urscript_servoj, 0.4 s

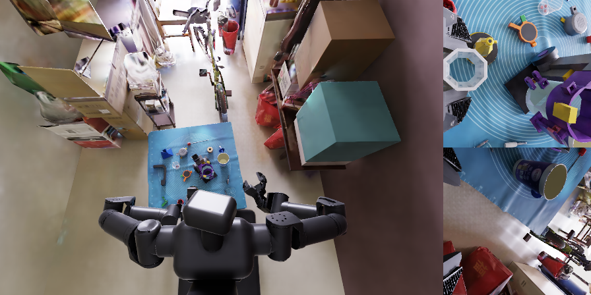R joints -33 -73 97 -127 -36 10 -53, 325 -221 134, 82 17 -54, 47 -75 47, 82. L joints 140 120 70 -143 79 -9 82, 198 129 147, 49 -2 -87, -5 -100 0, 40. Camera 74 -34 1341, 35 0 -94, -2 -100 -1
servoj([-0.5726, -1.2738, 1.6972, -2.2120, -0.6323, 0.1669, -0.9246]) # right
rq_move(0) # right
servoj([2.4467, 2.0910, 1.2284, -2.4908, 1.3751, -0.1552, 1.4280]) # left
rq_move(132) # left

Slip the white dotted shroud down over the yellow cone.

servoj([2.3282, 1.9204, 1.2796, -2.5472, 1.5124, -0.0928, 1.3028]) # left
rq_move(255) # left
